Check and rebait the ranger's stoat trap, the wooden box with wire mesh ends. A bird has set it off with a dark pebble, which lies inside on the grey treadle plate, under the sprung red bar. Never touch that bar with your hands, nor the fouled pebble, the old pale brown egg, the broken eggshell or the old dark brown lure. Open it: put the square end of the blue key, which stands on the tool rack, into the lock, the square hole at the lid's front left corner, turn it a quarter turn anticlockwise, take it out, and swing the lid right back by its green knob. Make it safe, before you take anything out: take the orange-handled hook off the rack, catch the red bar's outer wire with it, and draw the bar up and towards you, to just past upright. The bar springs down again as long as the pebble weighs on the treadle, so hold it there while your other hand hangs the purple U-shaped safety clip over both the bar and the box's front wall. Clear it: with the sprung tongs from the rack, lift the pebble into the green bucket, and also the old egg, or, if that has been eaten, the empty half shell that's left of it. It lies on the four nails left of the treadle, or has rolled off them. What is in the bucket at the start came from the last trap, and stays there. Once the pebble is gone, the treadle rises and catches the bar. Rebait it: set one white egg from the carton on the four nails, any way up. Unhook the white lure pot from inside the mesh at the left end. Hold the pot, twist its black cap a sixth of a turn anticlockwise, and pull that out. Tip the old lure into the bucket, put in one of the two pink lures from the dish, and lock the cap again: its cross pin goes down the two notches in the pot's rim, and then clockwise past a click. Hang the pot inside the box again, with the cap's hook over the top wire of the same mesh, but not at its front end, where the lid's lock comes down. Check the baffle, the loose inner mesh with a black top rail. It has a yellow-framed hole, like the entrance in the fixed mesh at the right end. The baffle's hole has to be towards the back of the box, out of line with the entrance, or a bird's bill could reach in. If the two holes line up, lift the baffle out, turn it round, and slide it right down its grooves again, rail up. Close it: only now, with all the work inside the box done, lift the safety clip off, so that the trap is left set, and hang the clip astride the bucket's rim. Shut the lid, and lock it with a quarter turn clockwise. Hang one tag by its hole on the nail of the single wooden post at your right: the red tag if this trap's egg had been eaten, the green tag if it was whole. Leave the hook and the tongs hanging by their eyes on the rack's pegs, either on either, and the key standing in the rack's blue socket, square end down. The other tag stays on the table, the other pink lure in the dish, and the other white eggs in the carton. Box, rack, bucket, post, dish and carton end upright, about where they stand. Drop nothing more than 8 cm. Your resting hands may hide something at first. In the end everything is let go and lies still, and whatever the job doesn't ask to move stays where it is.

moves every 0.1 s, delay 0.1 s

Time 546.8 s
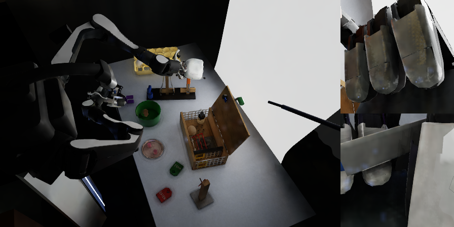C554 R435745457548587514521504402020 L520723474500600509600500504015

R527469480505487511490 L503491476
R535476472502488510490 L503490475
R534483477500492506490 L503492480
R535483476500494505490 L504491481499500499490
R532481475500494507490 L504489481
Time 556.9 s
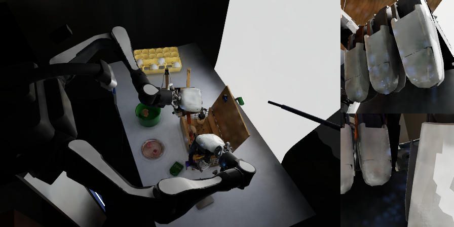C554 R518722357419556484519500402020 L516716411513595472599490510015

hold
R502497515
R505494529
R506492539
R504494531
R502496526
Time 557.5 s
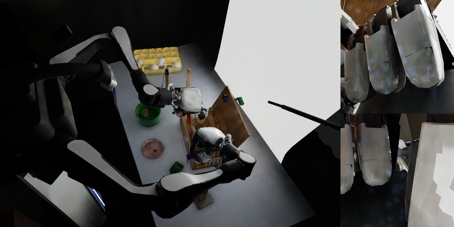C554 R519720366418555484519500402020 L516716411513595472599490510015

R502497522
R503496521
R503496519
R502497515
R502498512
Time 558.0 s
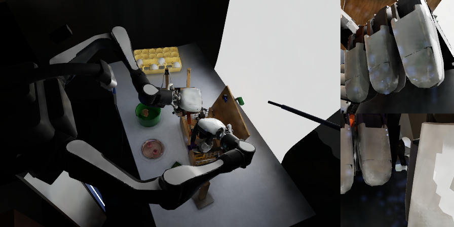C554 R520719374418555484519500402020 L516716411513595472599490510015

R501498511
R501498510
R502498510
R502499509
R501499506
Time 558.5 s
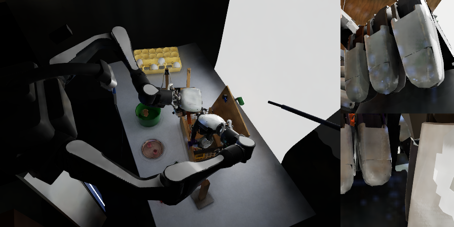C554 R521718378418555484519500402020 L516716411513595472599490510015

R500500503
hold
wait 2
R501502502
R500505503
R500506503
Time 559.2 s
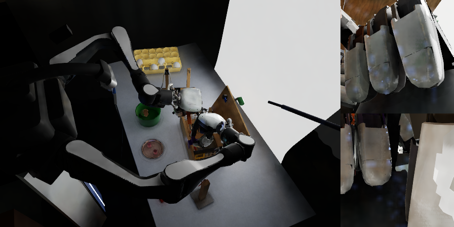C554 R521718379419556484519501402020 L516716411513595472599490510015

R499507503
R500508504
R500507503
R499507502
R499508501
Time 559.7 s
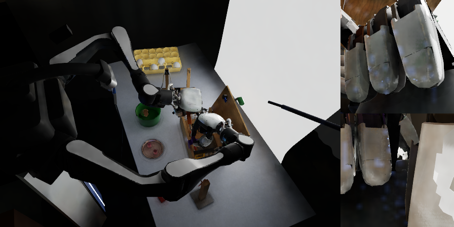C554 R521721381419556484520501402020 L516716411513595472599490510015

R499508501
R500508500
R499508500
R499507500
R499508500
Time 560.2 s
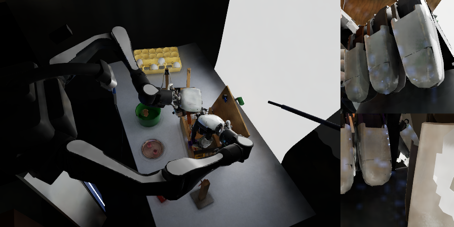C554 R521724381419556484519501402020 L516716411513595472599489510015

R500508500
R500507500
R499508500
R499508500
R499507499
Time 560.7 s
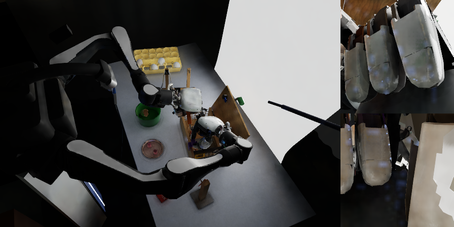C554 R522727381419556485519501402020 L516716411513595472599489510015

R499507499
R499508500
R499508499
R498508499
R499508500
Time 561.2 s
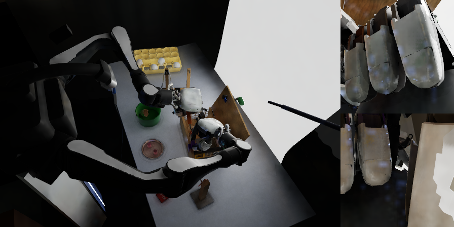C554 R522730381419556485519501402020 L516716411513595472599489510015

R499507500
R498504500
R498502500
R499502499
R499502499
R499502500
R498502500
R498502500
R498502500
R499502499
hold
R499502500
R499502500
R498502500
R498502500
R498502500
R499502499
R499502499
R499502499
R499502500
R499502500
R498502500
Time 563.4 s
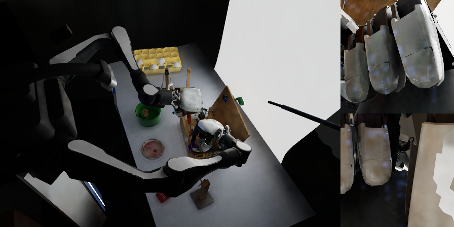C554 R522732381418556485519501402020 L516716411513595472599489510015

R498502499
hold
R499501499
hold
R499501500500500500519
R500500500500500500519
R500487499501501498513 L502502504496500499490
R500473499504502497509 L504505507492500498490
R501466496509507493509 L504507510490499498490
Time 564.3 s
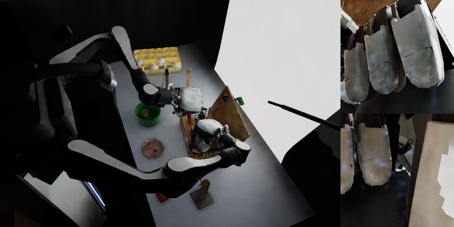C554 R521729382419557485519502402027 L517717412514593467599489511015

R504468490512511489508 L503508511490500498490
R504476480509515487510 L501510513491500498490
R503481474506517487509 L501510514491499498490
R503485473503518487510 L503509514493499498490
R502487473501518488509 L506508513494500498490
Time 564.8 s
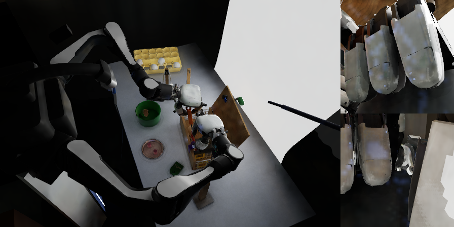C554 R522719380431571510502516401033 L517721414517586452598488513015

R502488474500518488511 L510504509498500499490
R501489474499518488509 L513500507502499500490
R500489474497518487511 L514495502505499501490
R500489475496518488510 L513491497507500501490
R500487477495518488511 L510483493510500501490
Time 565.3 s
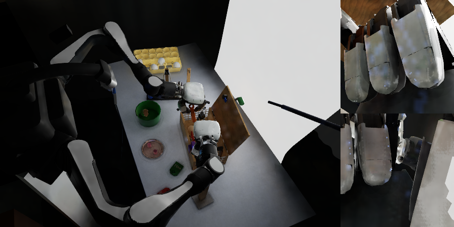C554 R523714371456585528476519405041 L522721417517587454598488513015

R501487477494518488510 L507477492513500502490
R501486479494518488512 L506473491513500502490
R502485479494518488510 L506473491513501502490
R503485479494517489512 L504476499513501502490
R504484480493517489511 L503478506513500502490
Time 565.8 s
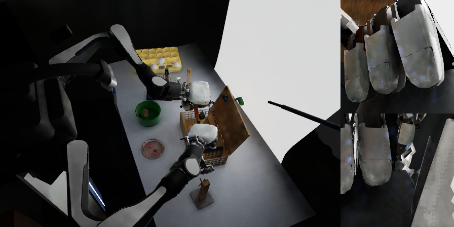C554 R525709362482595527454516413050 L524709415512596475599490509015

R506484481493517490513 L501487521511500502490
R506483482494517491511 L499494533508500503490
R504488488496512494509 L498499529505500502490
R505488489495512495512 L498501533505499501490
R508486487493513494511 L497502536507501502490
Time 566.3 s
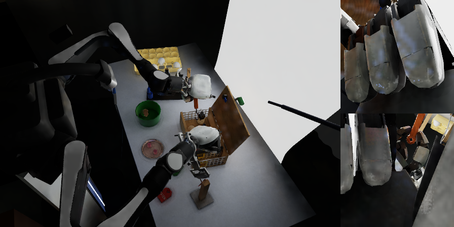C554 R528704354500598519437515424059 L524706425509599486599492508015

R506488492496510496509 L498503527505501502490
R508486493494509498512 L497505532504499502490
R513484488490510499511 L497508536506500502490
R512485492493509498509 L498507529505500502490
R514484494492507501512 L497509533506500502490
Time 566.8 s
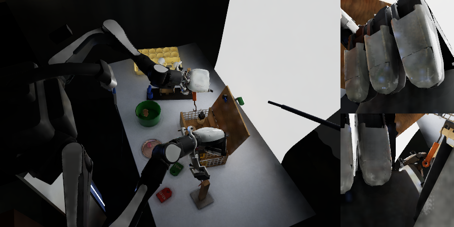C554 R532699347507600503425507434068 L523708437506600493600495505015

R514485491487506505511 L497512536506501502490
R513486496492504504509 L497510528505500502490
R513486499492502505511 L497511531506499502490
R512487496488501509510 L498513534507500502490
R511489497491502506508 L498512526505501502490
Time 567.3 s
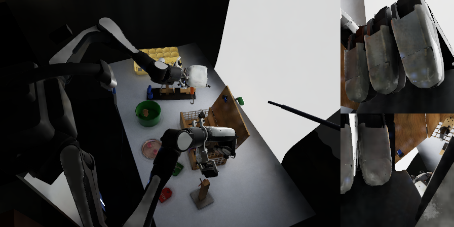C554 R537694342498599484421488439077 L522713449503600501600497503015

R511489500492501506509 L497511528504499502490
R508491499490500509508 L499509527505500501490
R509491498491501508506 L498509525504500501490
R509491499492501508508 L498508522503500501490
R506493500492500509507 L499505519
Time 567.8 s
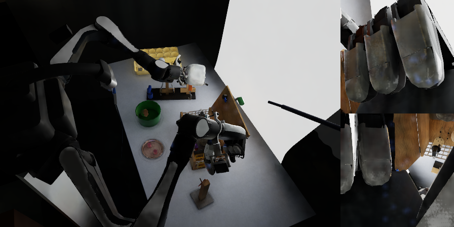C554 R542690339484593467424467445084 L520719460500600506600499502015

R506493499492501508506 L499505516
R505494501494500505505 L499504513502499500490
R505495501495500505507 L499503512
R504496500496501506506 L500503510
R504496499495501506506 L500503510
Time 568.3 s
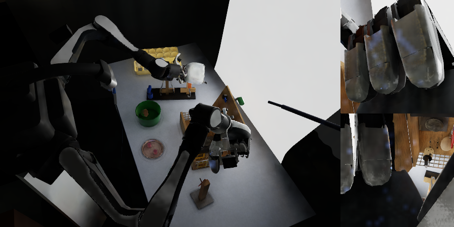C554 R544689338474587458427454449087 L520720465500600508600500502015

R504496499495501506505 L500502511
R503497499495501507500 L499502511
R503498500497501504500 L499502508
R502498501 L499501506
L500500503
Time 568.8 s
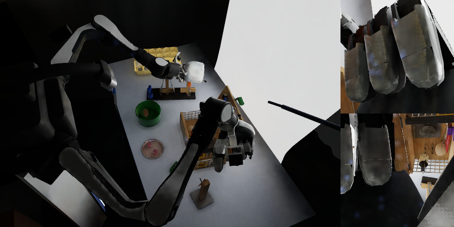C554 R545687337466582453431445453088 L520721467500600508600500502015

L500500503
L500500503
L500500503
L500500503
L500500503
L500500503
L500500503
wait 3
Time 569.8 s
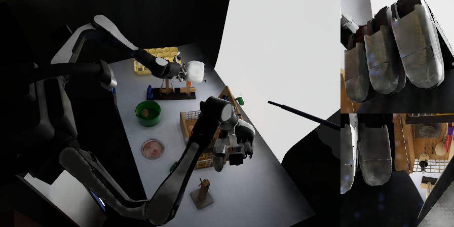C554 R545687337466581453431444453088 L520721468500600509600500502015

hold
L500501503
L500502505
L500502506
L499502507
L499502507
L500502506
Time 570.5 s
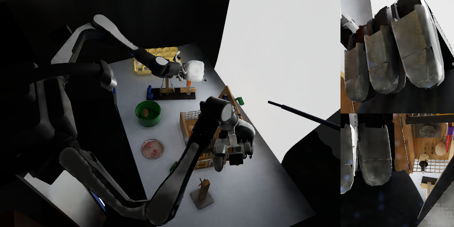C554 R545687337466581453431444453088 L520722471500600508600500502015

L500502507
L500502507
L499502507
L499502507
L500502507
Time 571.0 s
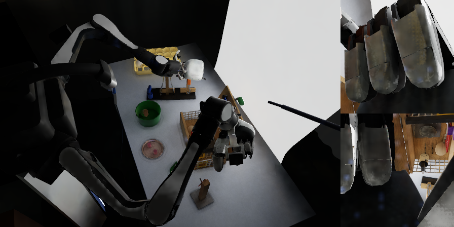C554 R545687337466581453431444453088 L520723474500600508600500502015

L500502506
L500501504
hold
hold
hold
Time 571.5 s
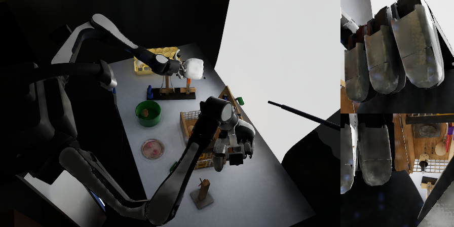C554 R545687337466581453431444453088 L520723475500600509600500502015

hold
L500500500500500500524
L500500499500500500524
L501496485500500500518
L501492471500500501512
L502492473500501500508
L493495469504503500511
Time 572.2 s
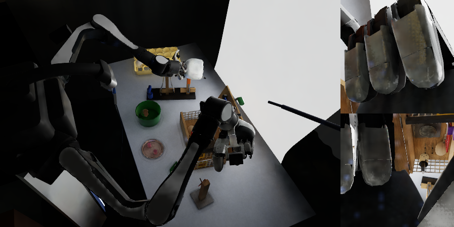C554 R545687337466581453431444453088 L520722472500600509600500505027

L481495471510502501510
L484497478508501501509
L478501485511502501514
L469502491516502501512
L475503494512501502510
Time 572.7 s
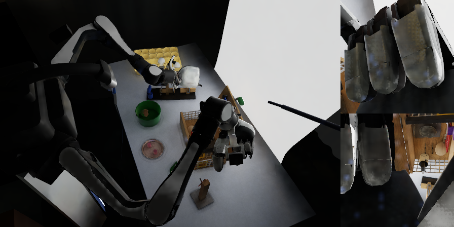C554 R545687337466581453431444453088 L513720463501597524600499503037

L474503493512501502514
L469501495516500501513
L461507496519501502517
L463510496518502502514
L477508497511501502511
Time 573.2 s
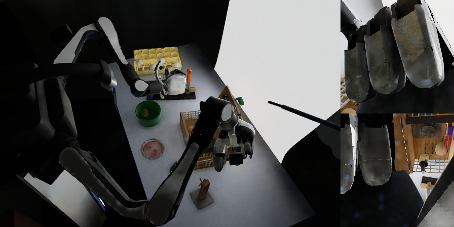C554 R545687337466581453431444453088 L498721462499588547600499504050

L489510506505501501508
L497510513502501500506
L497511515501500501505
L497507517501499501505
L499505514501500500505
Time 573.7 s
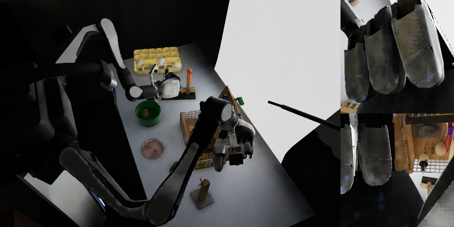C554 R545687337466581453431444453088 L493726467499585553600500502055

L499504513
L499502508
L499502507
L500502506
L500503507
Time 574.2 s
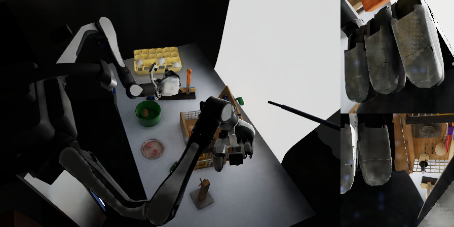C554 R545687337466581453431444453088 L493727470499584554600500502055

L499502507
L499502507
L499502506
L500501504
hold
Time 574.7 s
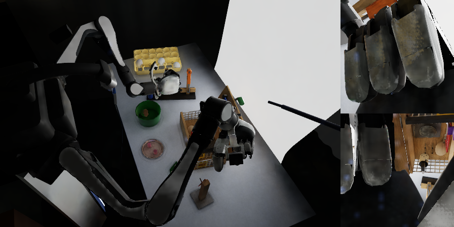C554 R545687337466581453431444453088 L493728473499584554600500502055

L500500500500500500473
L499500500500500500473
L500501500500500500480
L499501500500500501492
hold
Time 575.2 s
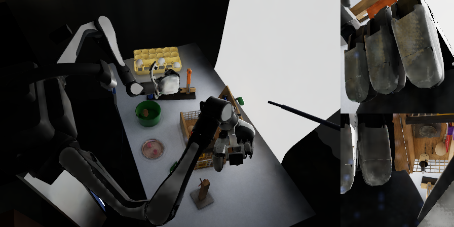C554 R545687337466581453431444453088 L493728473499584554600500502034

hold
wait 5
L501496491
L501493482
L504488471496506500500
L507486463492512500500
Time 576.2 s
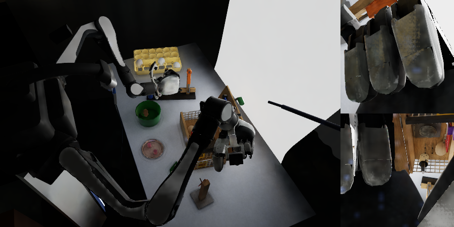C554 R545687337466581453431444453088 L492727470498584554600501502034

L513480465492517500500
L518474471493518500500
L522471474494519499500
L524470475494519498500
L524475476496518498500
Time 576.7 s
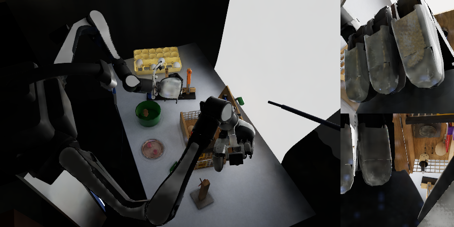C554 R545687337466581453431444453088 L500717454511590542596501473034

L525478477496518498500
L518486483497513498500
L519489483498512499500
L522490479499513499500
L521491480499512499500
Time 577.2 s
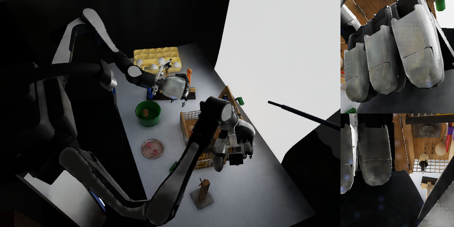C554 R545687337466581453431444453088 L510710444521592533587497450034

L522494477499514499500
L525496474499516500500
L522496477500513500500
L523498476499513500500
L525500472499515500500
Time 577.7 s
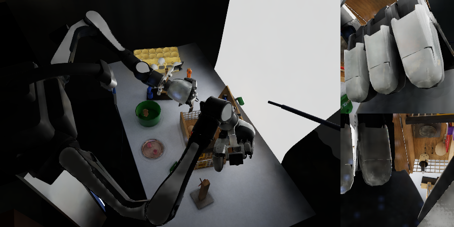C554 R545687337466581453431444453088 L520708434528592526573497432034

L523499476500513500500
L524499474500513500500
L526500472499515501500
L524499474500513501500
L524499474501514501500
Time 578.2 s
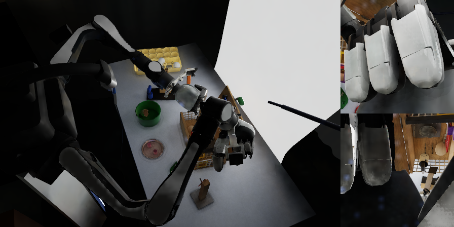C554 R545687337466581453431444453088 L532708421533593516554496416034

L527498472502515500500
L525497475502514499500
L524499473500514501504
L526500471500515501500
L524499474500513500500
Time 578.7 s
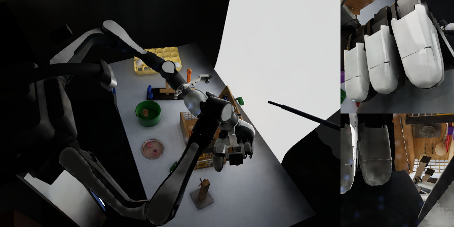C554 R545687337466581453431444453088 L542708410535593510533498405034

L523499472500513500500
L525500471501515500500
L523499473500513500500
L516510475500513502500
L510519478501512504500
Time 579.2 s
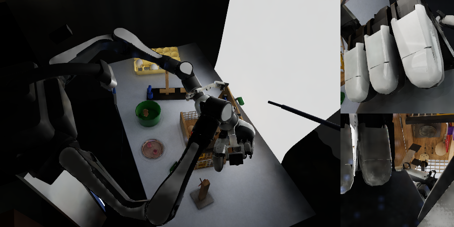C554 R545687337466581453431444453088 L552708400536593503512498401034

L506519484501509504500
L499518491501504502500
L495516496
L493516498
L493514499
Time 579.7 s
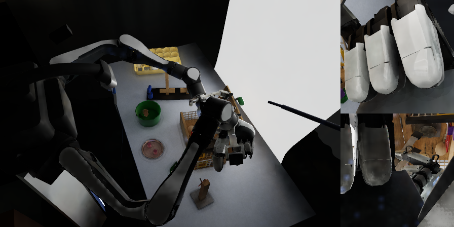C554 R545687337466581453431444453088 L552716395533595501504499400034

L496508500
L497506500
L498506500
L497507500
L496508500
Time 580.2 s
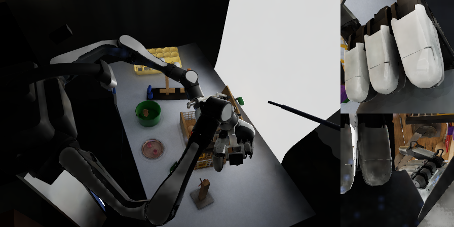C554 R545687337466581453431444453088 L550719395533595501504499400034

L496507499
L497506499
L498504499
hold
hold
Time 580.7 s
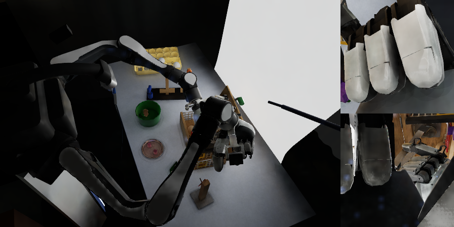C554 R545687337466581453431444453088 L549722395532595501504499400034

hold
L499503500
L498505500
L497507500
L498505500
L498504500
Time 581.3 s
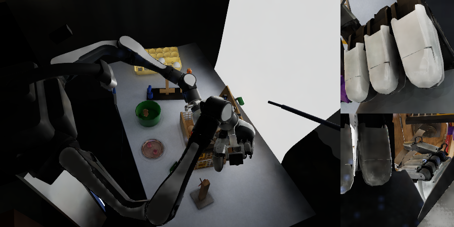C554 R545687337466581453431444453088 L549724395533595501504500400034

L497505500
L497506500
L497505500
L498505500
L498506500
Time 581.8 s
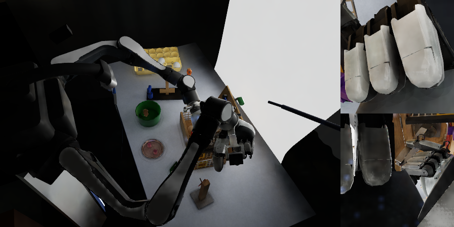C554 R545687337466581453431444453088 L547726395532595501504500400034

L497507500
L498505500
L497504499
L498505499
L497506499
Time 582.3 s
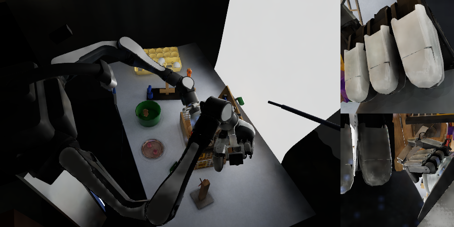C554 R545687337466581453431444453088 L547728395533594501504499400034

L497506500
L497505499
L498505500
L497506500
L498505500
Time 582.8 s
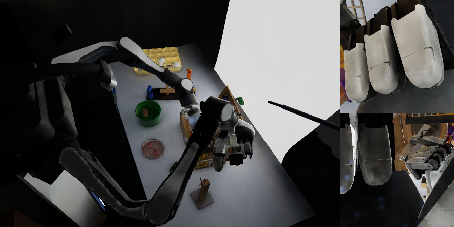C554 R545687337466581453431444453088 L545730395533595501504499400034

L499503500
hold
hold
hold
L500500499500501500475
L500501499500501500475
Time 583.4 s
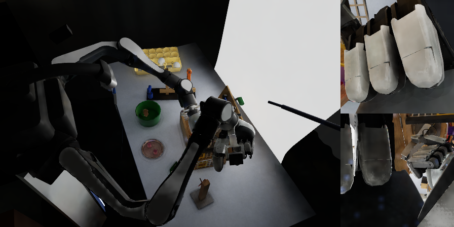C554 R545687337466581453431444453088 L545731395532595501504499400032

L506489500500500499482
L511477500500500499489
L517461499500499500489
L522451499499499500489
L522447498
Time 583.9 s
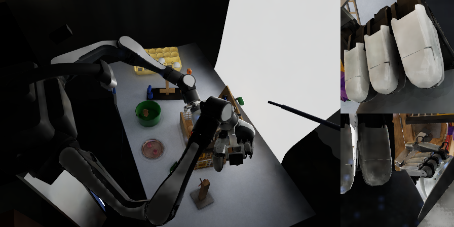C554 R545687337466581453431444453088 L549723396532595502504501400025

L520448498
L498465498500499497490
L476481498500497496490
L464495498500497498490
L461500503501496499490
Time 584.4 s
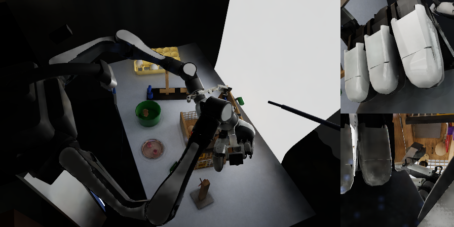C554 R545687337466581453431444453089 L549707394536593502506500400025

L462500507500495498490
L460501508500495498490
L473501506500497499490
L474500509501497498490
L471500514501496497490
